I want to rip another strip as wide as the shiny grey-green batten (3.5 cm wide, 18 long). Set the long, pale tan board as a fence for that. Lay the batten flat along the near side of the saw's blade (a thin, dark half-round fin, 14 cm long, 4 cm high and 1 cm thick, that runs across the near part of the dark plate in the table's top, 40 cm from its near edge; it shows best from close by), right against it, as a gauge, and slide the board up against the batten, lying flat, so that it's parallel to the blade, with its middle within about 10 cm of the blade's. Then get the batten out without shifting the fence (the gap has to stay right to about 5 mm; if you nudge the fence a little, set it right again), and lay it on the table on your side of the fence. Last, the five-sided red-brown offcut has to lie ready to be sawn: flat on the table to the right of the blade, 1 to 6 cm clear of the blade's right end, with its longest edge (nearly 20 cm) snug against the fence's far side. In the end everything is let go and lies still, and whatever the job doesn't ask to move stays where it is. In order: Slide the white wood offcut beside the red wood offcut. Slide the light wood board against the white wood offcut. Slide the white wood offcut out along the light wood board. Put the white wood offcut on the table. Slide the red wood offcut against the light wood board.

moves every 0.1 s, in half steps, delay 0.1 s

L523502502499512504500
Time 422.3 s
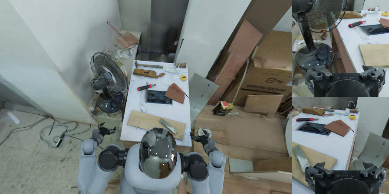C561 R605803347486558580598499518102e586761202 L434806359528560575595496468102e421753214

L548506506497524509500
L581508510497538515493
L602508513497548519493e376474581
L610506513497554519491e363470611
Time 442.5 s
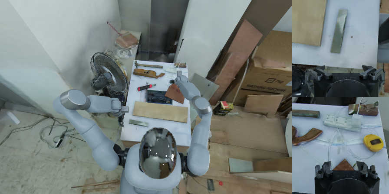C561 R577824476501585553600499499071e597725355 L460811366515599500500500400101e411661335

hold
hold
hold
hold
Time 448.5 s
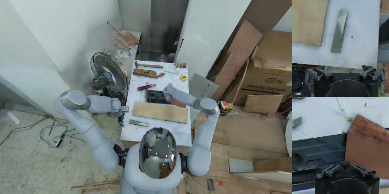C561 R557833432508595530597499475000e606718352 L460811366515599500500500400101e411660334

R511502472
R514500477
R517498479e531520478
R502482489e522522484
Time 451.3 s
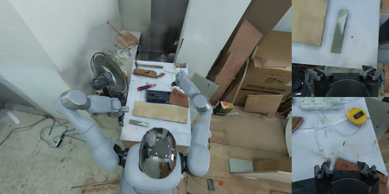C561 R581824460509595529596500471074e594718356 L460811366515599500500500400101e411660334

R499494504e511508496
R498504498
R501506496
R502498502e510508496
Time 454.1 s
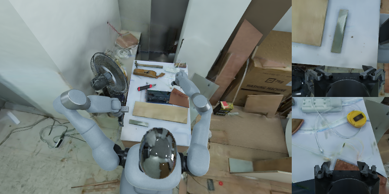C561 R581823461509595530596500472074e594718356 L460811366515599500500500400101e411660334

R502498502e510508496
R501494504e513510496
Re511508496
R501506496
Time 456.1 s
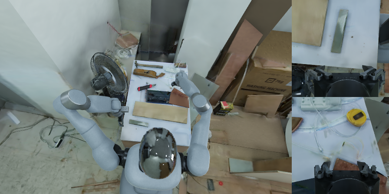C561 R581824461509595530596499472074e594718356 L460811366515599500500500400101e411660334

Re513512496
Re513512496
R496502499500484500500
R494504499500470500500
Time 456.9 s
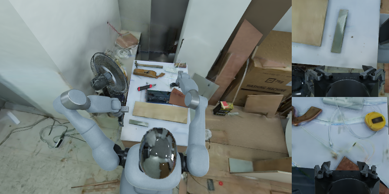C561 R577825461498595532600502501074e581708359 L460811366515599500500500400101e411660334

R507546495
R503540491e504532499
R501526492
R503522485
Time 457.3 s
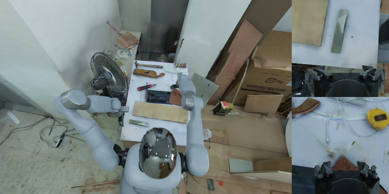C561 R579832460499595531600500505074e577713360 L460811366515599500500500400101e411660334

R501514473498496500500
R493508463498492498500e537468493
R488502464498490498500e545468492
R473504464497490507500
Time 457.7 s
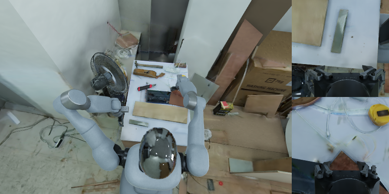C561 R579834456499595530600498509074e580710360 L460811366515599500500500400101e411660334

R484506476499494504500
R498506486
R501504494
R501502496
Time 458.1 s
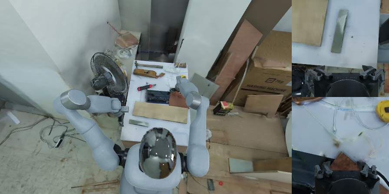C561 R576834452496595530599500513074e584707359 L460811366515599500500500400101e411660334

R502502498
R502502498
R502502498
R502502498
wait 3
R499502496
R499502492
R498492502
R498482513e524512496
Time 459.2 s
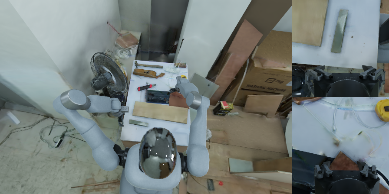C561 R576834452496595530599500512074e585706359 L460811366515599500500500400101e411660334

R498454513e537490491
R493434505
R496438476500484502491
R497454450500470502491
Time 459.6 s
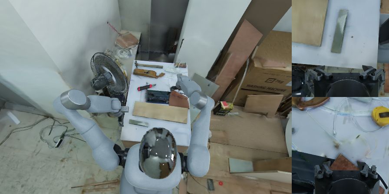C561 R575825452495595530599500515073e591702356 L460811366515599500500500400101e411660334

R507480415500460500483e563436465
R504494398500450500487e568442460
R494498387499448504481
R499498389499448504487
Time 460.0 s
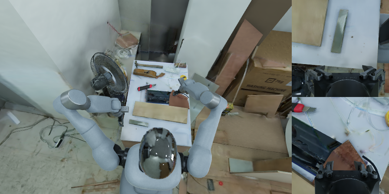C561 R576821436486595528589500546055e601689350 L460811366515599500500500400101e411660334

R505498389500448502482
R505498389500448502488
R501496388498448502482e549474457
R505496391500448502487e553480456
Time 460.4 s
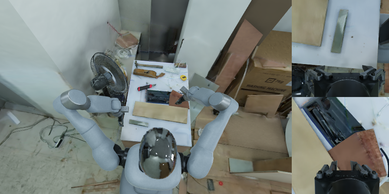C561 R577821414475595521564500577034e609680343 L460811366515599500500500400101e411660334

R500494394501450504481
R501494392500448502487
R501498392500448502486
R503502392500450502491e535490466
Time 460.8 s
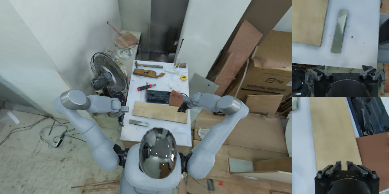C561 R577820392468594510529499596013e617676335 L460811366515599500500500400101e411660334

R500510396498468500490e542498462
R493516404498486502500
R491514426498494502500
R495512448
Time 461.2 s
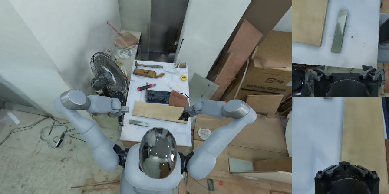C561 R577822372466594503509500600000e623675329 L460811366515599500500500400101e411660334

R499504480
R503502493
R504500501
R504500501
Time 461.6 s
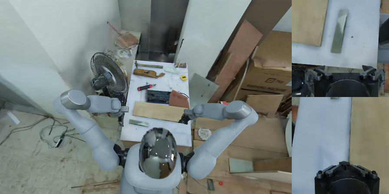C561 R576823368465594503508500600000e624675328 L460811366515599500500500400101e411660334

R504500501
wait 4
R500516502
R500532502
R498542498
R498544500
R498528511
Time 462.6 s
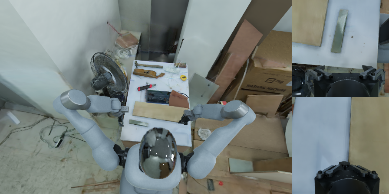C561 R577829368465594503509500600000e624679330 L460811366515599500500500400101e411660334

R499512516
R497502519
R498502513e504510501
R498502513e506508499
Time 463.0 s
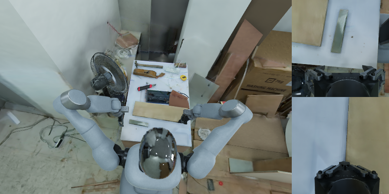C561 R577832371465594503508500600000e623681333 L460811366515599500500500400101e411660334

R500500514
R502500510
R499502506
R499502504
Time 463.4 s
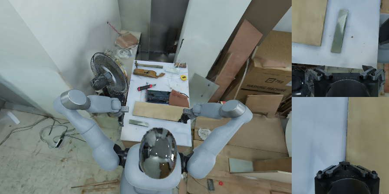C561 R577832372465594502508500600000e624682333 L460811366515599500500500400101e411660334

hold
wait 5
R499492492
R499484484
R503466481500500500514
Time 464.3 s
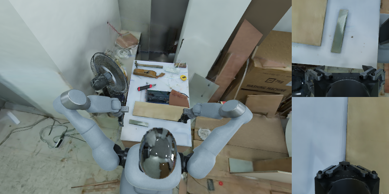C561 R577831373465594503509500600000e624682332 L460811366515599500500500400101e411660334

R509454484500500498507
R526454483500500500524
R538460475500500500519e533476445
R547464469498500500535e536480441
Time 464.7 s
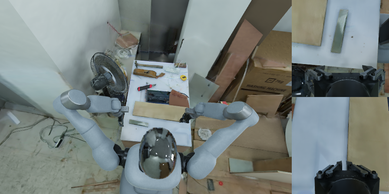C561 R581823370466594503508499600017e626675326 L460811366515599500500500400101e411660334

R544462472498500502525
R545464476500500500537
R544464472500500500526
R544464472500500502537e533490431
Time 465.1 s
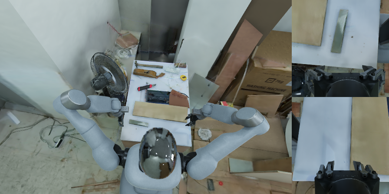C561 R591816365466594503508500600059e632671314 L460811366515599500500500400101e411660334

R546464472500502500526e538498426
R535470478500502500528
R524476484500500502516
R510488488498500502509e517508471
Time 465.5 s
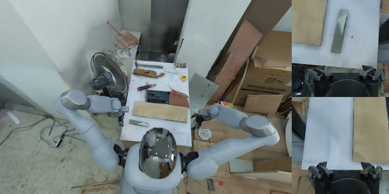C561 R599809361466594503508499600096e637670303 L460811366515599500500500400101e411660334

R503498493e513510481
hold
hold
R499500496
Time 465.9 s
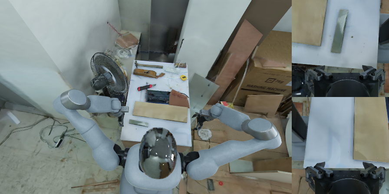C561 R600808360466594503508500600102e639670300 L460811366515599500500500400101e411660334

R499500496
hold
hold
hold
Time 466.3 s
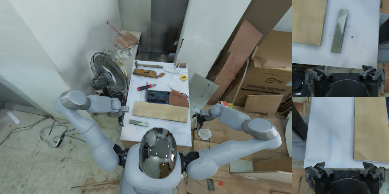C561 R600808360466594503508500600102e639671300 L460811366515599500500500400101e411660334

hold
hold
hold
hold
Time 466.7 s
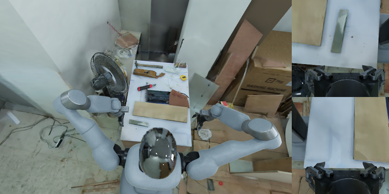C561 R600808360466594503508500600102e639671300 L460811366515599500500500400101e411660334

hold
hold
hold
hold
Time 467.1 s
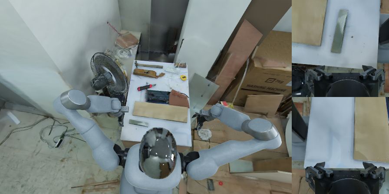C561 R600808360466594503508500600102e639671300 L460811366515599500500500400101e411660334

done
